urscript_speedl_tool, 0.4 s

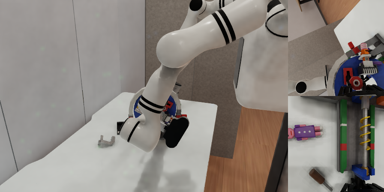R 31 497 1014, -34 94 -2, -94 -34 -7, 14. L 69 348 772, 26 21 94, -45 89 -8, 26. Camera 515, 0 37 93, 100 0 0

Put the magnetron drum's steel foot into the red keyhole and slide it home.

speedl(in_tool([0.000, 0.000, 0.000, 0.00, 0.00, 0.00]), a=5) # right
rq_move(255) # right
speedl(in_tool([0.010, -0.016, 0.012, 0.07, 0.04, 0.05]), a=5) # left
rq_move(255) # left
